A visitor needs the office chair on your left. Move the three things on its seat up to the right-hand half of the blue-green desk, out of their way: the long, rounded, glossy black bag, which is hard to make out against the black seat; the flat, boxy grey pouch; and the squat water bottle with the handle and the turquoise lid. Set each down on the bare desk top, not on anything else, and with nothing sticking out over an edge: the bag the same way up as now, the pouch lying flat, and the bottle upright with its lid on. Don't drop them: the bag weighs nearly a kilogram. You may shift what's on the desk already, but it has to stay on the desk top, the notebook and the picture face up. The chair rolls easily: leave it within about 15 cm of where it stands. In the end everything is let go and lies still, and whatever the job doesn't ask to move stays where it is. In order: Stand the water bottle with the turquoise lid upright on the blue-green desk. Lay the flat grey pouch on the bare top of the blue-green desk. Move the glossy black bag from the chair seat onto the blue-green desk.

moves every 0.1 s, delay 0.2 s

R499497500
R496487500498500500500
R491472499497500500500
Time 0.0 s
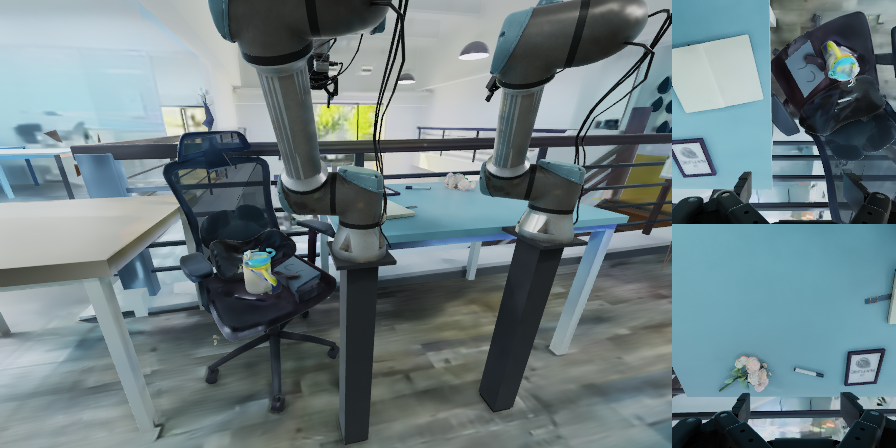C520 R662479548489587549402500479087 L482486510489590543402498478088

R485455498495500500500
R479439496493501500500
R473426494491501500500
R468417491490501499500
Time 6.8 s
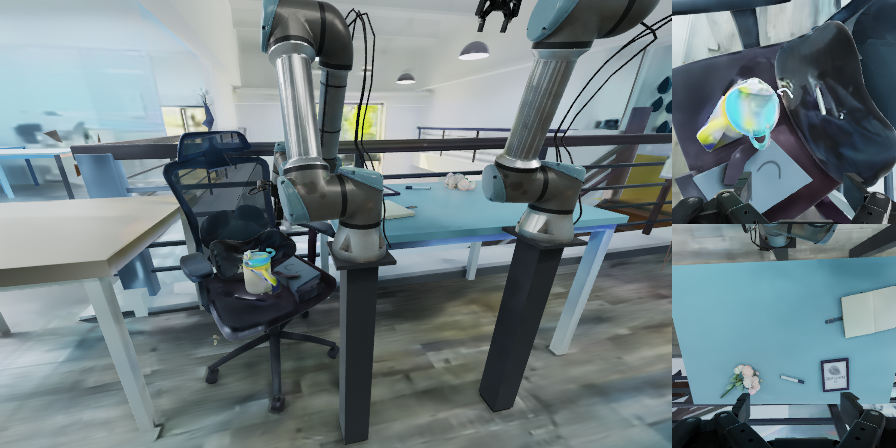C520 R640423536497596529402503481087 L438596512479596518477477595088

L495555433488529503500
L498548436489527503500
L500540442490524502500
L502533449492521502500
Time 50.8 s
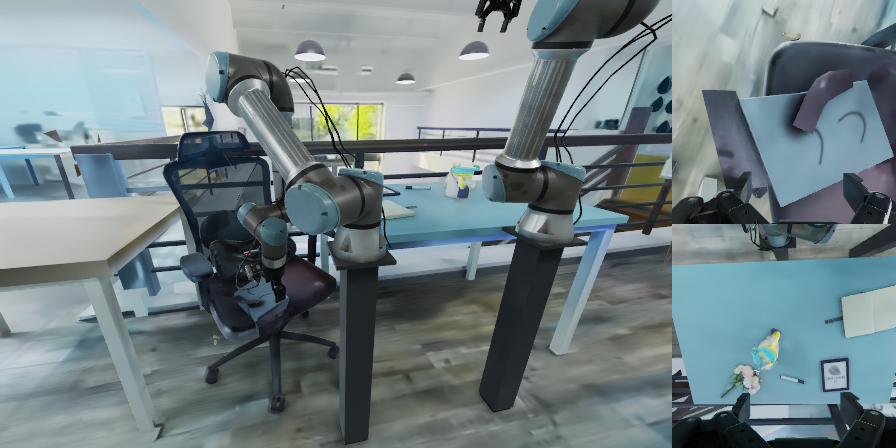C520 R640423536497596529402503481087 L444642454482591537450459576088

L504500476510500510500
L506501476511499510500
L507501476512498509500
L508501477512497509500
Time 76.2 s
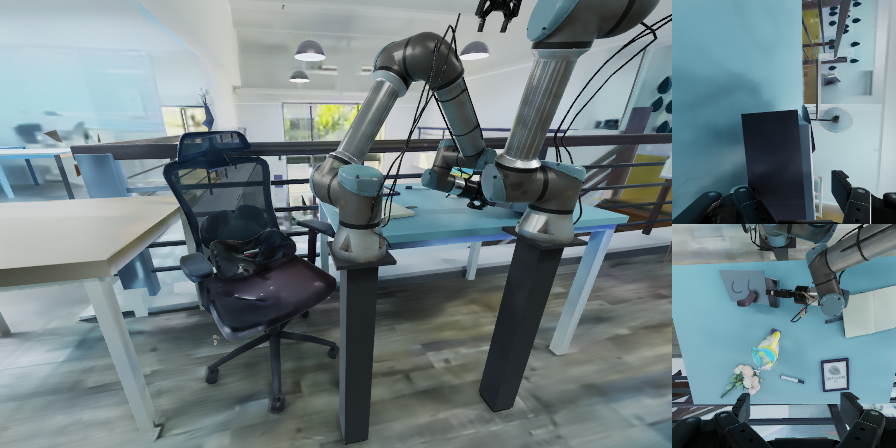C520 R640423536497596529402503481087 L669568518596526508526403502071

L500500500500500500511
hold
hold
hold
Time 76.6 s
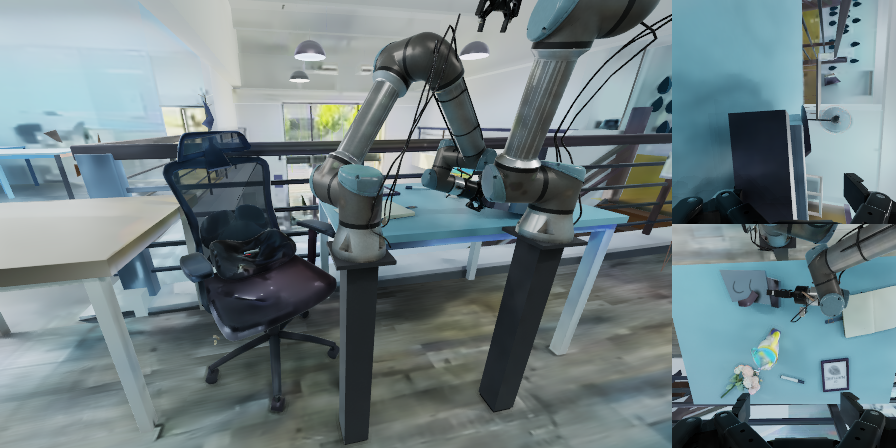C520 R640423536497596529402503481087 L669568518596526508526403502088

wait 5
L497503500499500508500
L494505500499500516500
L492507500498500524500
L491507499498500528500
L489507499498500525500
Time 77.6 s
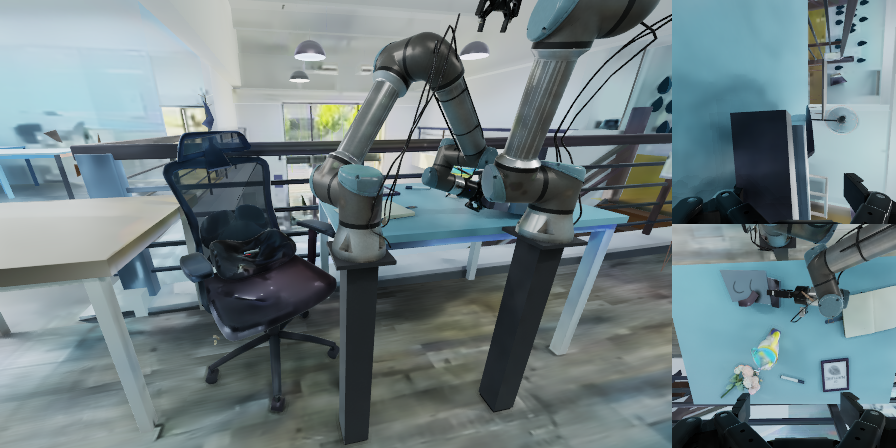C520 R640423536497596529402503481087 L668570519595532508531405503088

L487507498499500520500
L487507498499500514500
L487504498500500509500
L488502499500500506500
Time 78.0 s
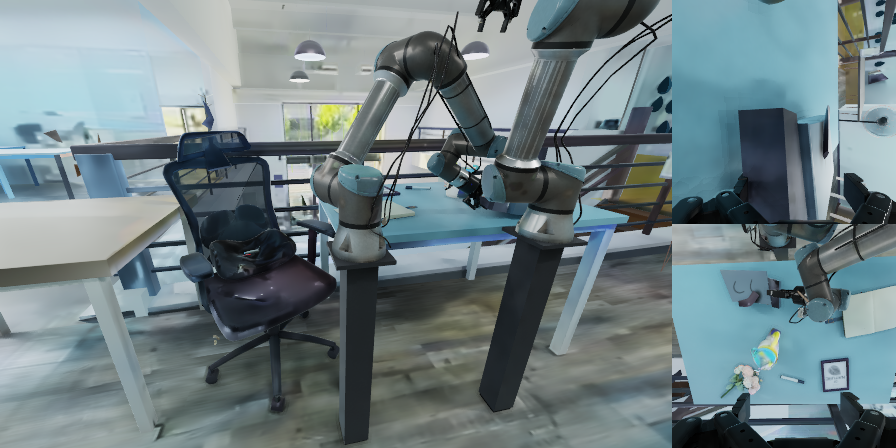C520 R640423536497596529402503481087 L665572518586551507550414505088

L488499499500500504500
L489497499
L489496500
L490497499500500502500
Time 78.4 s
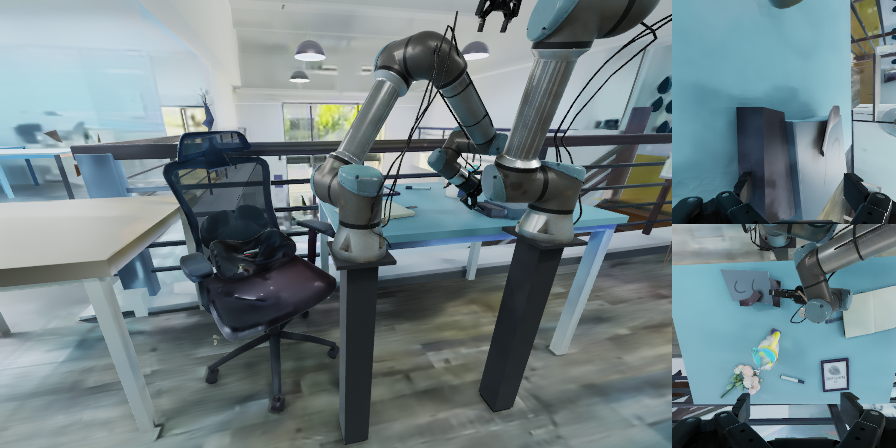C520 R640423536497596529402503481087 L662573518583556507556417505088

L492497500
L489494499
L486491499
L484489499
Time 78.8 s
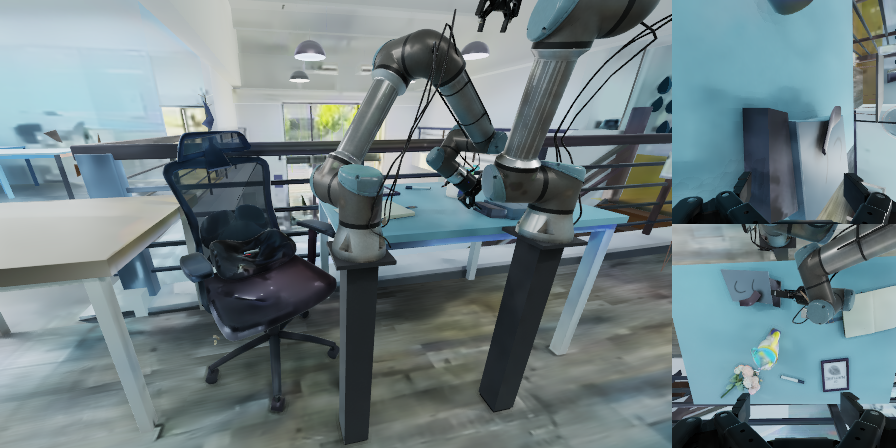C520 R640423536497596529402503481087 L660572518582557507557418505088

L487490499
L491493499
L494495499
L497497499
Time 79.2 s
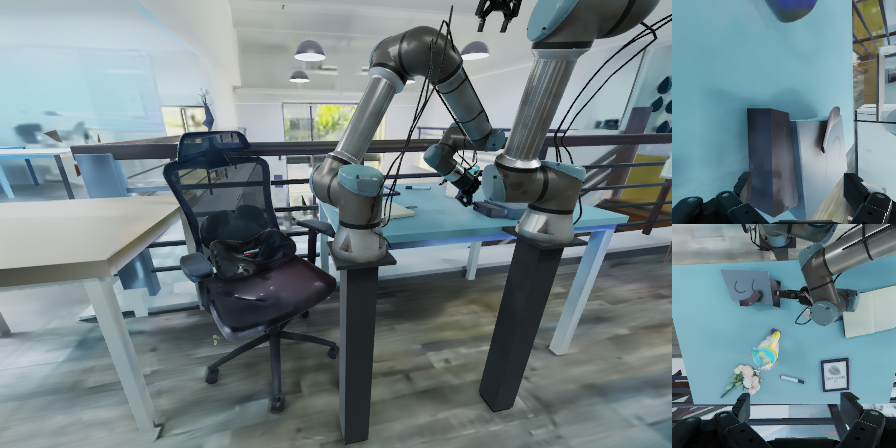C520 R640423536497596529402503481087 L657570518581558507557418505088

L498498500
L499498500
hold
hold
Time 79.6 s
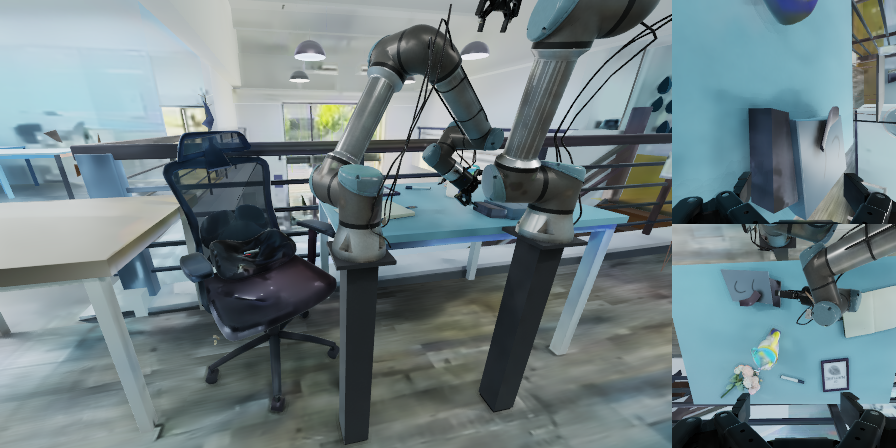C520 R640423536497596529402503481087 L656570517581558507557418505088

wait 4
L497500505499499500500
L486499519498495501500
L468496540495488502500
L445493566491480502500
L418489590488472503500
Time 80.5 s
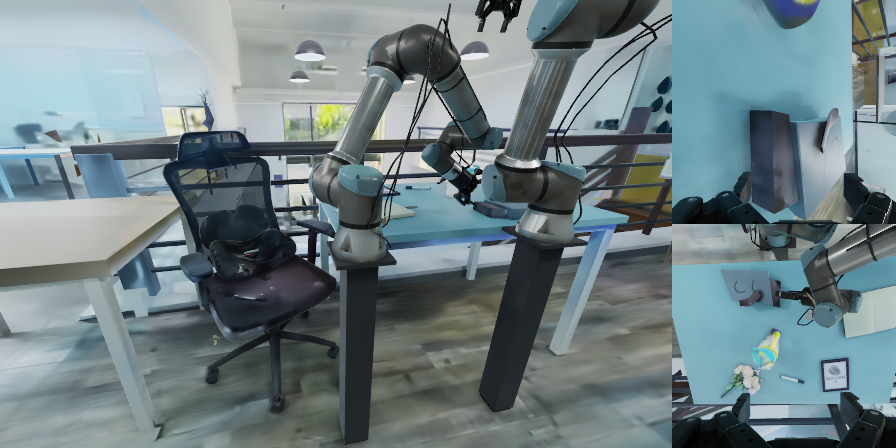C520 R640423536497596529402503481087 L654569519581558507558418506088

L429490576490476502500
L406487588487470502500
L381485597485464502500
L400487579487469501500
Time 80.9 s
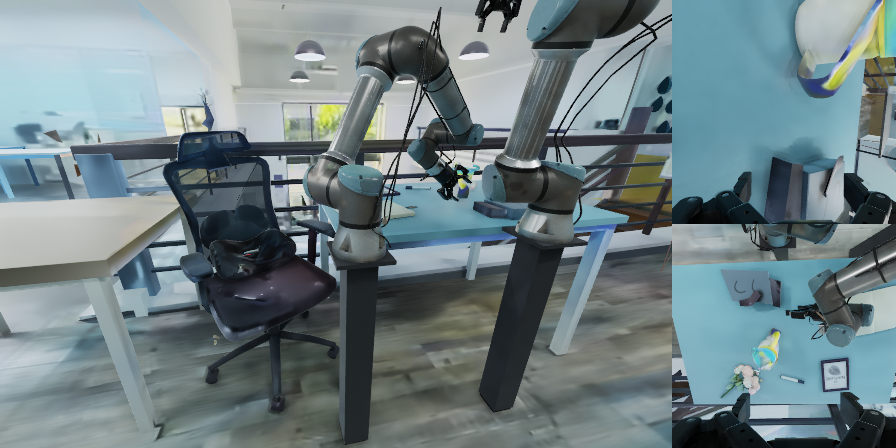C520 R640423536497596529402503481087 L639568536578561517557421523088

L371484587485462501500
L401487563488472500500
L369484569485464500500
L398487551489472499500
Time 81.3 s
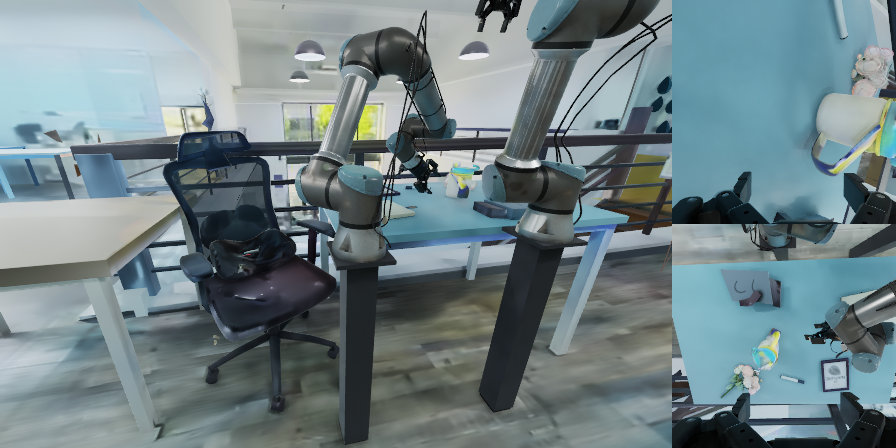C520 R640423536497596529402503481087 L609564559569565532546427550088

L361483556486463498500
L391486540489472498500
L354482541486463497500
L386486529489471498500
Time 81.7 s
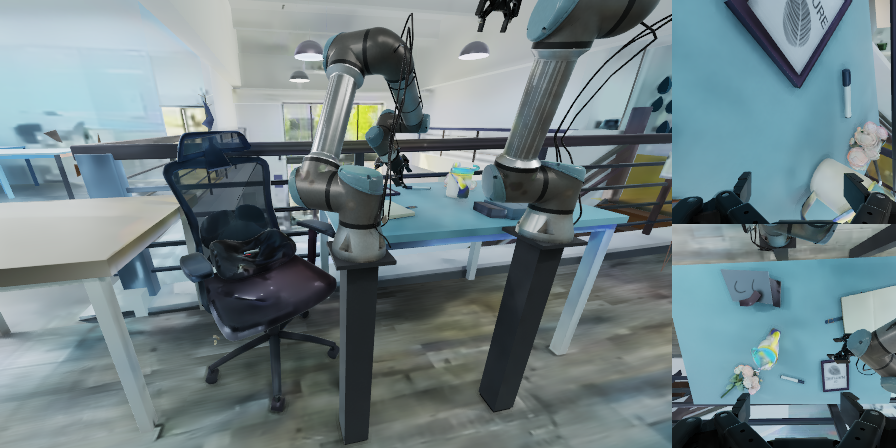C520 R640423536497596529402503481087 L584561571561568541532432566088

L351481526486462496500
L385485517489471497500
L352481511487462495500
L386485505490471496500
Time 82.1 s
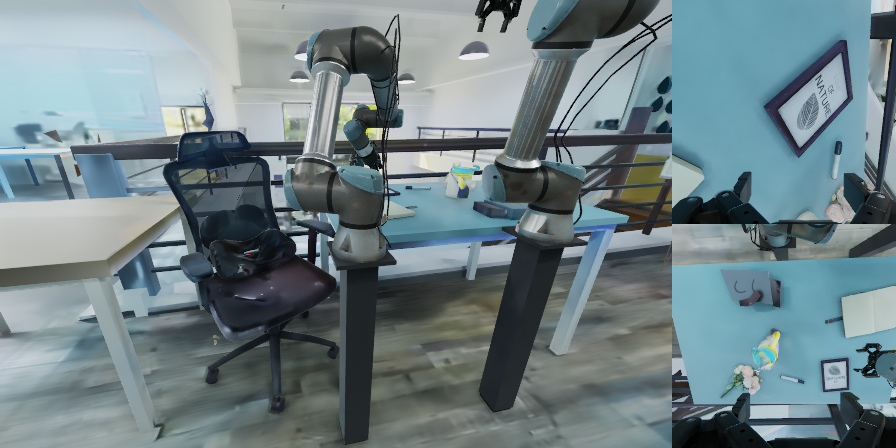C520 R640423536497596529402503481087 L553557579550572549511439579088

L357481496488463494500
L391485494491472495500
L366481483489465494500
L399485485492474495500
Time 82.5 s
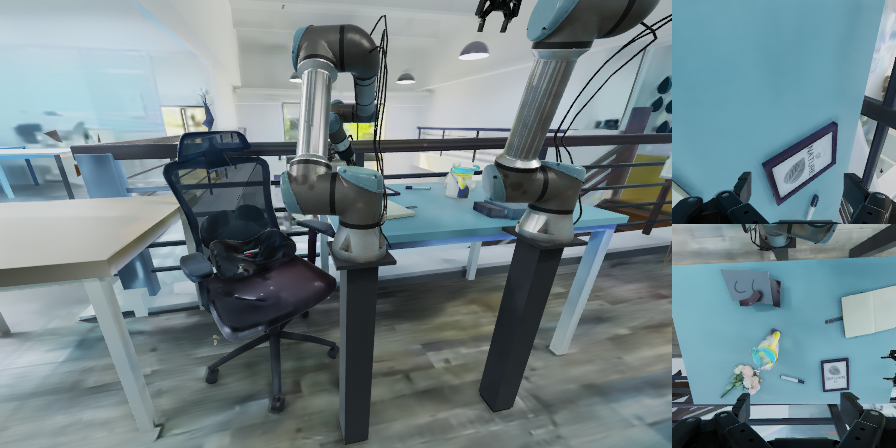C520 R640423536497596529402503481087 L522553581538575554486447584088

L379482473491468494500
L370480463490464493500
L394484467492471494500
L393483460492469494500
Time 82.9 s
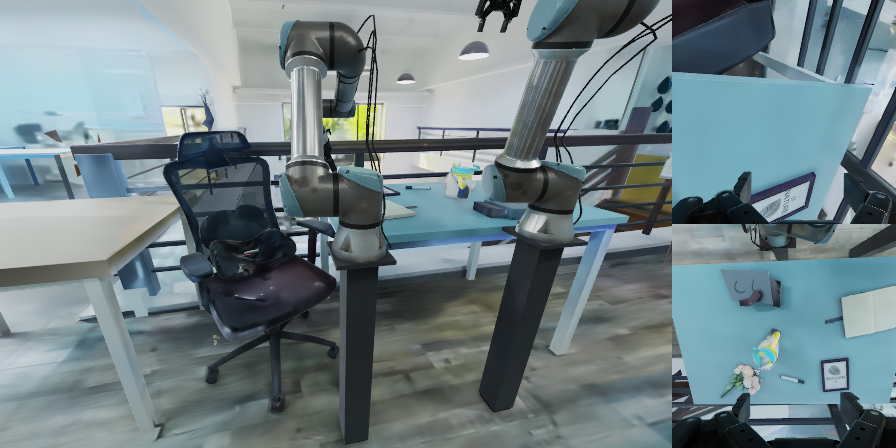C520 R640423536497596529402503481087 L493550577528578556462455581088

L401484458493471494500
L411485458494473494500
L430488465495479495500
L453491476497486497500
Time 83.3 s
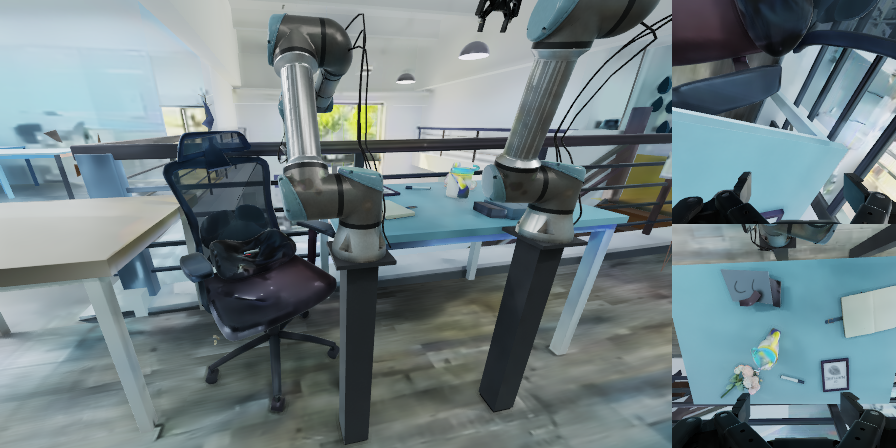C520 R640423536497596529402503481087 L467546567517581556440463571088

L472494486498492498500
L485497493499495499500
L493498497
L497499499
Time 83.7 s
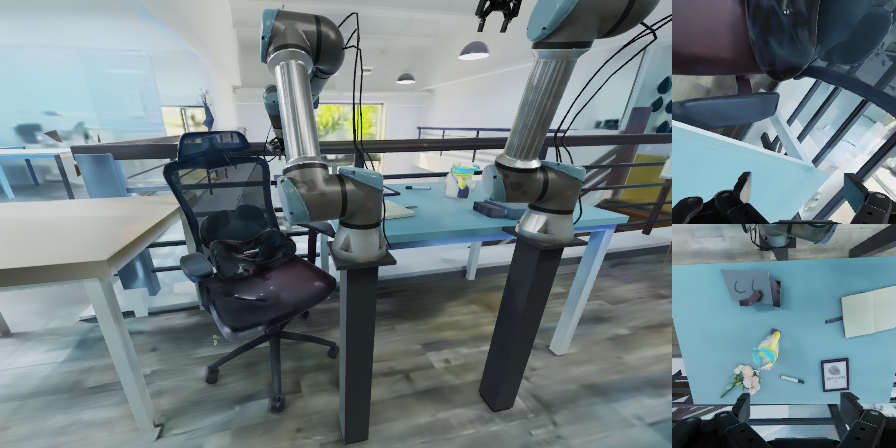C520 R640423536497596529402503481087 L453543560512582556429468563088

hold
hold
hold
hold
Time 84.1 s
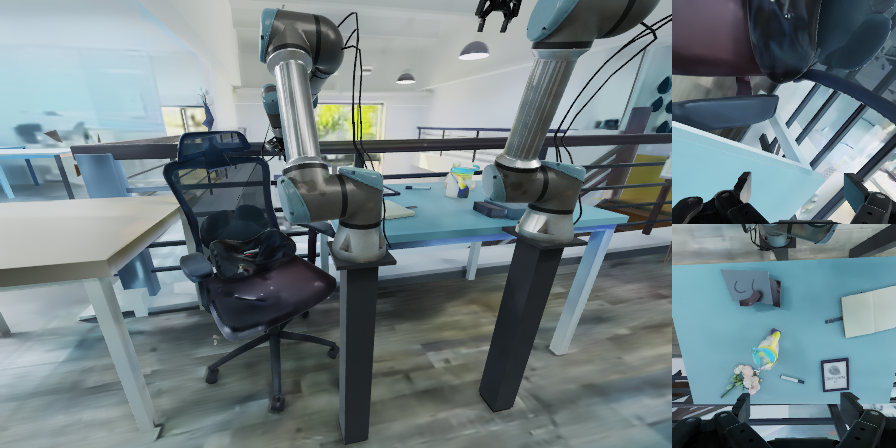C520 R640423536497596529402503481087 L453543560512582556428468562088

hold
L498504504
L493514513499501500500
L484531527497501500500
L475554541494501499500
L466578552492501499500
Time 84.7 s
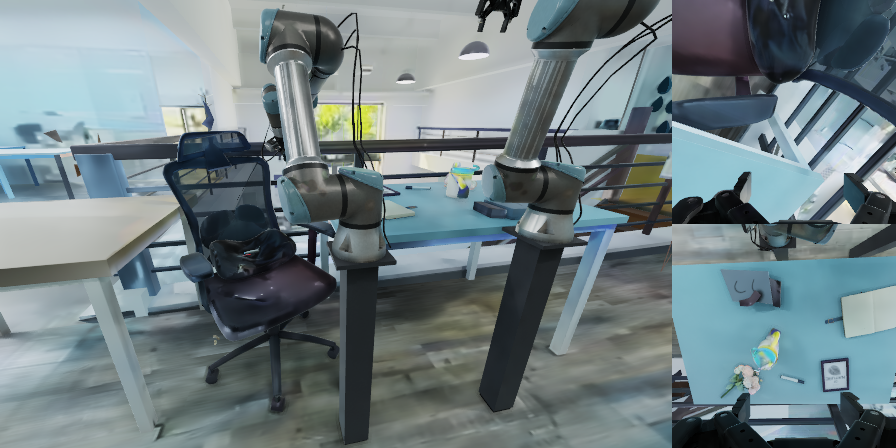C520 R640423536497596529402503481087 L451544562511582556428468562088

L460602559490500498500
L468586546492500499500
L466601544491500499500
L466615539490500498500
